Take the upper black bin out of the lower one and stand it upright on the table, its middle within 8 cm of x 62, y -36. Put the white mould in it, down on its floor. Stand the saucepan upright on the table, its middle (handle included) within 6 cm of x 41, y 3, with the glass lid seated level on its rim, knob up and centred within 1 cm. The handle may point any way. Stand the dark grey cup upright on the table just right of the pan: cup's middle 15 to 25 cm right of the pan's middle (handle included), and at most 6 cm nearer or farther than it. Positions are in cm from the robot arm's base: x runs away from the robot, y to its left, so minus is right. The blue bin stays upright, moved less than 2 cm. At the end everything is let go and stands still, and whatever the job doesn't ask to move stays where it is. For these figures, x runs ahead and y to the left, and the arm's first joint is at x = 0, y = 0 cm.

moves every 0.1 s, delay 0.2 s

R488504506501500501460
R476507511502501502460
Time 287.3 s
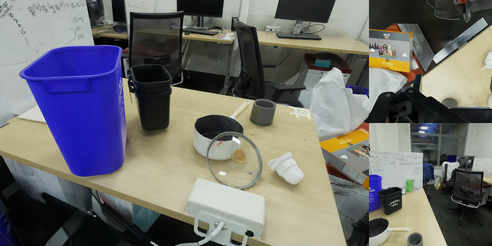C532 R622512365514599504413514453089e654452248

R464511517503501503460
R456514520504502504465
R453515522504502504475
R464512517503502503485
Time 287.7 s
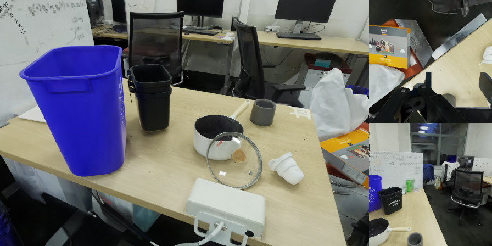C532 R616513368512599506413514454060e653451251

R464511517503502503500
R462510518503503504500
R457510521504503505500
R464507517503502504500
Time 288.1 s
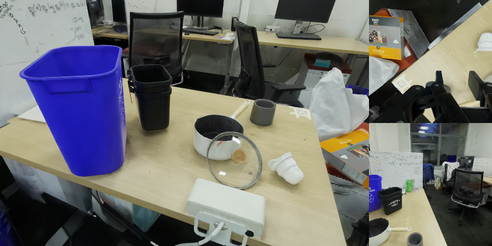C532 R605518373510599510412513455040e650449256

R463508519503502504500
R460507521503502504500
R456508523504503504500
R463506519503502503500
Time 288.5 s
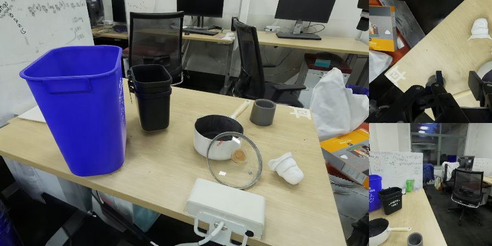C532 R595521377507599513411512457040e647447261

R461507520502502503500
R459508521503502504500
R455509524503503505500
R463507519502503504500
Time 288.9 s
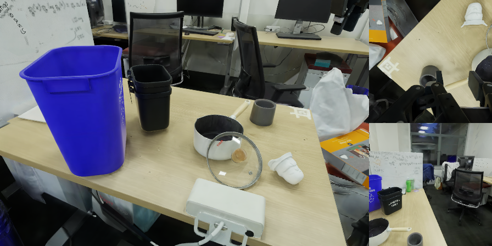C532 R585524382504598517410511458040e643445266

R462508520502502504500
R459508522503502504500
R454509524504503504500
R462507519502502504500
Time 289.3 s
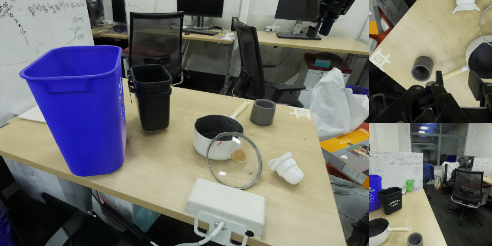C532 R574527387501598520409509460040e638444273

R461508520502502504500
R459508522503502504500
R455509524503503504500
R462508520503502503500
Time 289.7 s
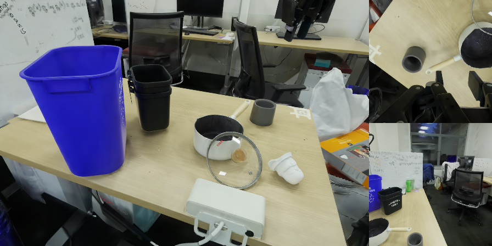C532 R563530392498597524408507461040e633444279

R461509521503502503500
R460510523503502503500
R456510525504502503500
R464508522504502502500
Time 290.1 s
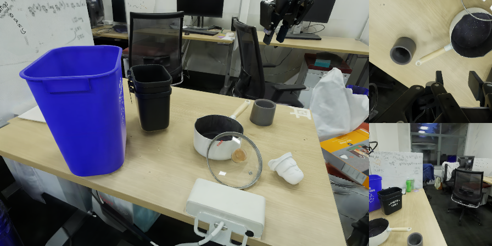C532 R552533396494596526407505462040e628444286

R462509523504502502500
R461509524504502503500
R456510526504502503500
R464509523504502502500
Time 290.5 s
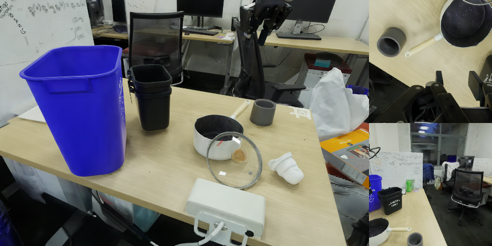C532 R542536401492595529407503464040e622445292

R462510524504502502500
R460510525504502503500
R455511526505502503500
R463509522504502503500
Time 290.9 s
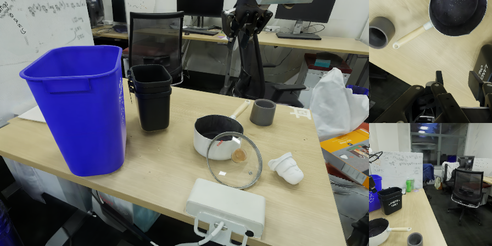C532 R531539406489594533406501465040e616448299

R461510523504502503500
R459510524504502503500
R455511527504502503500
R462509523504502503500
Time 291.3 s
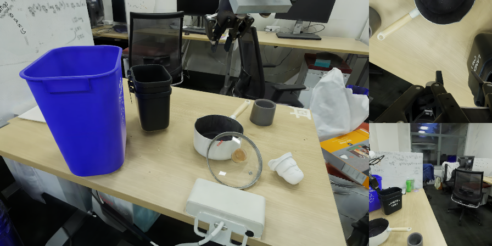C532 R521542411486592536406499466040e610451305

R461511524504502503500
R459511526505502503500
R456511528505502503500
R463510524504502502500
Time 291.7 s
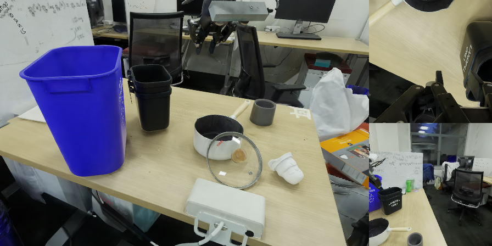C532 R510545416484591539405497468040e604456311

R461511525504502502500
R462510526505502503500
R462509526505502503500
R465509525505502503500
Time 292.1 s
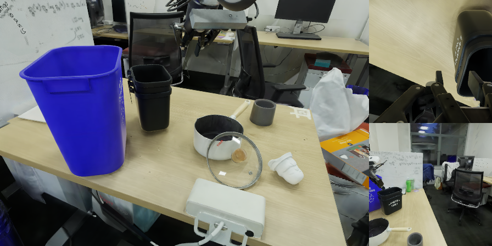C532 R500548420482589542405495469040e597462316

R473507521504502502500
R477506519504502501500
R481504517504502501500
R483503515504502501500
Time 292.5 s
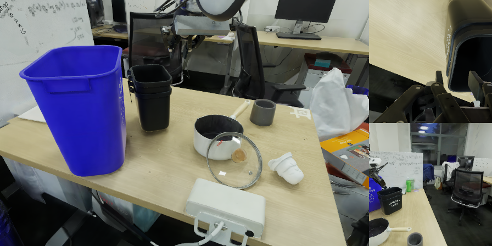C532 R491551425480587544405493469040e592468320

R485503513503501500500
R486503512
R487503512503501500500
R489503511
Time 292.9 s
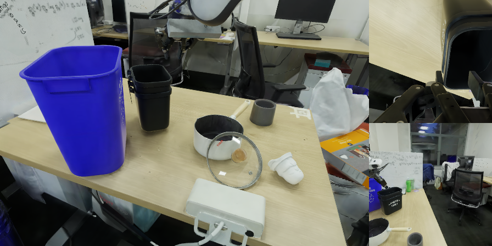C532 R487552427479586546405493470040e589472322

R489504511
R492503509
R495502508
R498501506
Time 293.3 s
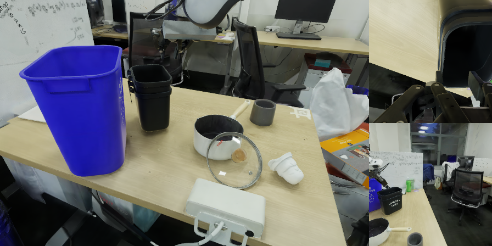C532 R484552429478586547405492470040e587474323

R499501506
R500500505
R500501504
R500502502
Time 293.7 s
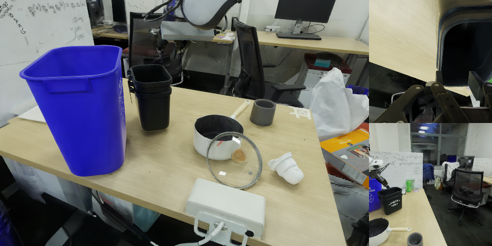C532 R483552430478585547405492470040e586476323

hold
hold
hold
hold
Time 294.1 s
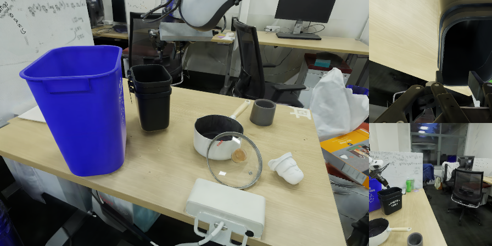C532 R482553430479585548405493471040e585477324

hold
R500505506
R499511514
R498522515
R498531514
R497526510
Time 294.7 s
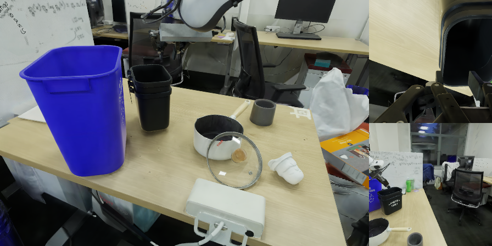C532 R483554432480585548404494471040e584478324

R496525508
R495521506501499503500
R496519505501499504500
R496515504501499503500
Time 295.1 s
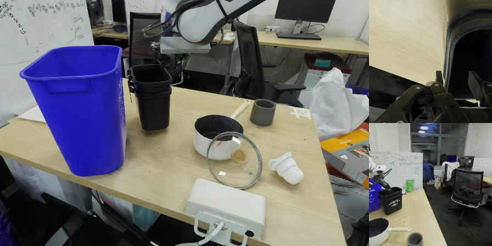C532 R483563434482586548404496472040e582483327

R497513503501499503500
R497510503501499503500
R497509503501499503500
R497509502501499503500
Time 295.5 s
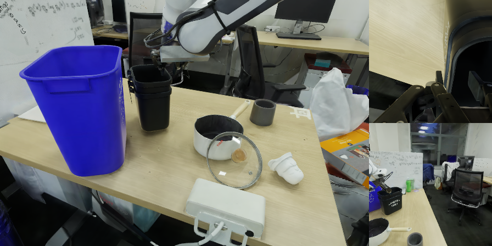C532 R483568434482586547404495472040e582485328

R497509502501499503500
R497509502501499503500
R498507502501499502500
R498505502501499502500
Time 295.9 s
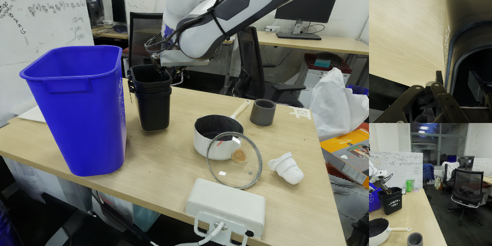C532 R483571434481586547404495472040e581486328

R497502502502499503500
R497500502502499503500
R497499502501499503500
R498500501
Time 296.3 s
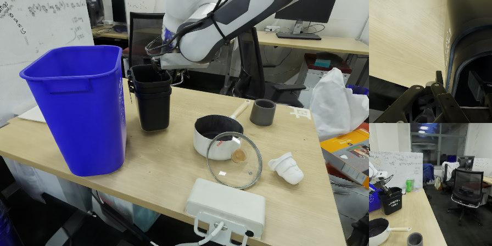C532 R483573435481586548404495472040e581487328

hold
hold
hold
R502501498
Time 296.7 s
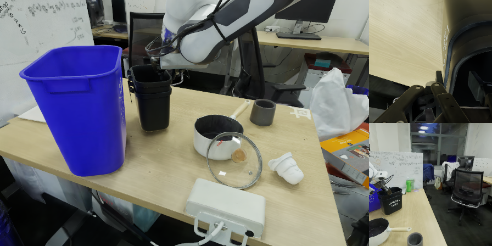C532 R482572435479585548405493471040e581487329

R502500498
R502500498
R501499498
R501499498
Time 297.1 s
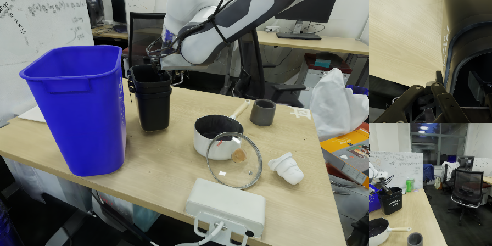C532 R482573435479585549405493471040e581487329

R501498498
R500498497
R500498497
R500499497
R501499498
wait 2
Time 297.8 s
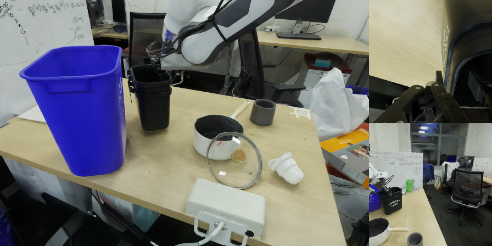C532 R482573435479585548405493471040e581487329

hold
hold
hold
hold
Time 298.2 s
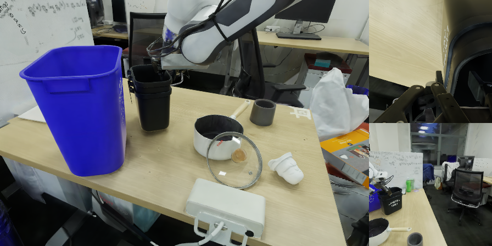C532 R482572435479585548405492471040e581487329

R500500500500500499460
R500500500500500499460
R500500500500500499463
R500500500500500499474
R500500500500500499484
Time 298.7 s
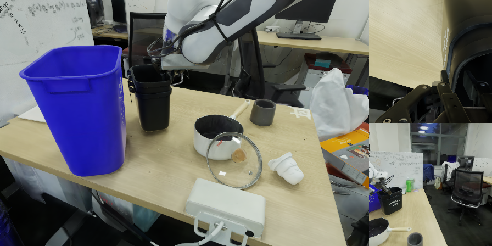C532 R482573435479585548405492471022e581486329

R500500500500500499494
hold
hold
hold
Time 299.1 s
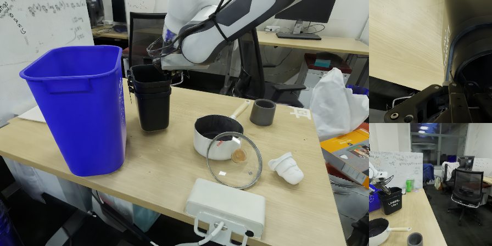C532 R482573435479585548405492471004e581486329

hold
hold
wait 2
R499491501
R499483501
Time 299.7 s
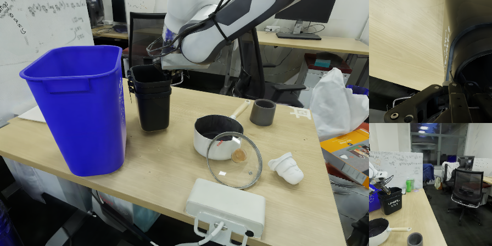C532 R482572435479585548405493471004e581486329

R498473501
R498464501
R498460501
R498459501
